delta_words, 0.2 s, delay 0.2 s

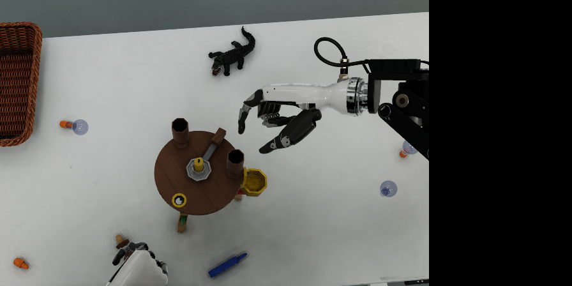R 60 695 285, -73 13 -67, -67 4 74, 38, tips -66 115 168, -74 175 184, -68 118 134, -87 121 123, -107 124 112. L -136 881 108, -16 95 28, 79 -5 61, 38, tips 29 112 189, 31 185 200, 38 127 148, 59 132 142, 80 136 135. Camera 931, 0 93 38, 100 0 0

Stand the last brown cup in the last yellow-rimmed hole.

R right 0 tipaway 0 open 5t500500500i500499500 L left 3 down 11 away 7 tipaway 0 open 6t500500500i500499500m500500500l500500500
